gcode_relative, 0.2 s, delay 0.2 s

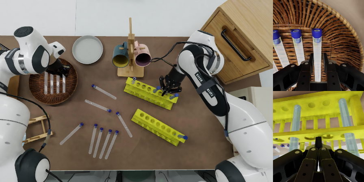R 578 -127 104, -58 37 -73, -54 -84 0, 0. L 702 437 24, -23 -2 -97, 5 -100 0, 23. Camera 464 36 897, 16 -3 -99, -1 -100 2

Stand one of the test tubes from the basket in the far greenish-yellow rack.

T1 G91 G1 X0.0 Y0.0 Z0.0 A0.0 B0.0 C0.0 S0.0
T2 G91 G1 X-0.3 Y-1.3 Z10.4 A0.1 B0.0 C-0.3 S0.3
